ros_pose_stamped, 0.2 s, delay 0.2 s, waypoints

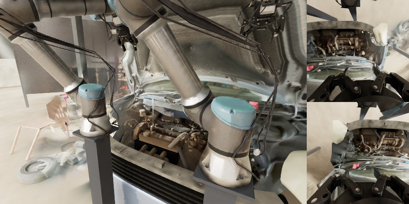R 372 -362 427, 48 -1 -88, 0 100 -1, 88. L 375 350 417, 45 -2 -89, 2 100 -1, 88. Camera -471 -297 346, 84 47 -26, 49 -87 0
right_pose: {position: {x: 0.3724, y: -0.3615, z: 0.4274}, orientation: {x: -0.002, y: 0.969, z: -0.005, w: 0.246}}
right_gripper: {position: 0.0876}
left_pose: {position: {x: 0.3752, y: 0.3500, z: 0.4167}, orientation: {x: 0.009, y: 0.972, z: -0.007, w: 0.234}}
left_gripper: {position: 0.0876}

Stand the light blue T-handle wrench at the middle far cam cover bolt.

left_pose: {position: {x: 0.4407, y: 0.3237, z: 0.3508}, orientation: {x: 0.009, y: 0.972, z: -0.007, w: 0.234}}
